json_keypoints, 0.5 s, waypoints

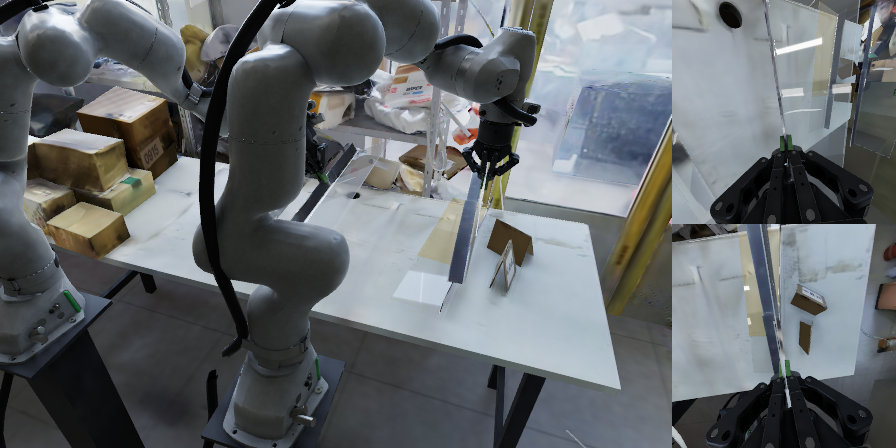R 487 -634 251, 0 0 -100, -5 -100 0, 4. L 494 -217 193, -3 -54 -84, -2 -84 54, 6. Camera -494 -577 775, 78 25 -57, 31 -95 0
{"right": {"points": [487.6, -634.0, 371.4, 487.7, -622.2, 251.4, 486.5, -646.0, 251.4]}, "left": {"points": [496.7, -152.3, 293.5, 493.5, -227.8, 199.4, 493.9, -206.2, 185.6]}}

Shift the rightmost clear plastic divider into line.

{"right": {"points": [490.2, -645.3, 373.2, 490.8, -635.2, 253.2, 489.6, -655.3, 253.2]}, "left": {"points": [495.4, -267.0, 279.3, 490.8, -352.8, 194.9, 491.5, -337.7, 181.8]}}
